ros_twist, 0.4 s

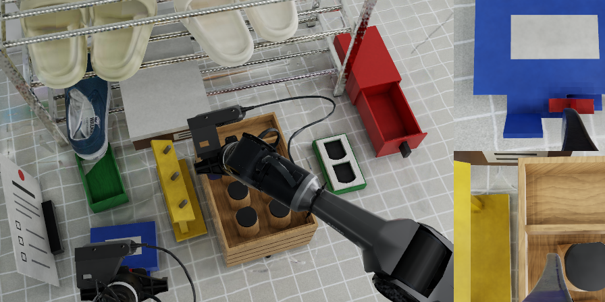R 407 -12 161, 46 3 -89, 7 -100 0, 54. L 248 209 81, 46 -4 -89, -11 -99 -1, 22. Camera 19 79 997, 43 -10 -90, -22 -98 0

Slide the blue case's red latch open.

right_twist: {linear: {x: 0.001, y: 0.001, z: 0.000}, angular: {x: 0.00, y: 0.00, z: 0.00}}
right_gripper: {position: 0.054}
left_twist: {linear: {x: 0.004, y: -0.009, z: -0.024}, angular: {x: 0.00, y: 0.00, z: 0.00}}
left_gripper: {position: 0.022}
